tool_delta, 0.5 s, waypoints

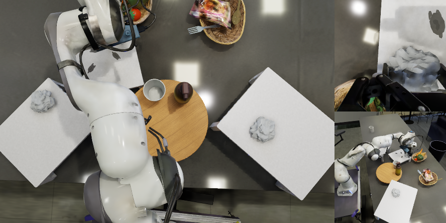R -191 816 345, 0 100 0, -95 0 -32, 75. Camera 899, -1 100 8, 100 1 0

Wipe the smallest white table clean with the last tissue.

R569548508499501502460
